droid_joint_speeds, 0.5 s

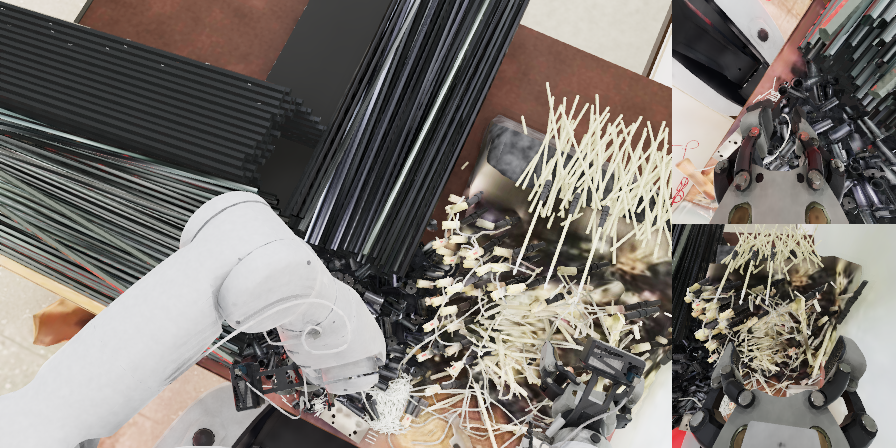R joints -89 -73 90 -126 -75 0 63, 461 -241 248, 81 13 -57, 18 -98 3, 120. L joints 164 103 -116 -95 120 -18 37, 202 118 64, -30 29 -91, 69 73 1, 23. Camera 224 31 1216, 20 14 -97, 56 -83 0

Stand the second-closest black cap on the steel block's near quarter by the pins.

[0.00, 0.00, 0.00, 0.00, 0.00, 0.00, 0.00, 0.00, 0.06, 0.04, 0.02, 0.06, 0.15, 0.04, 0.04, 0.82]
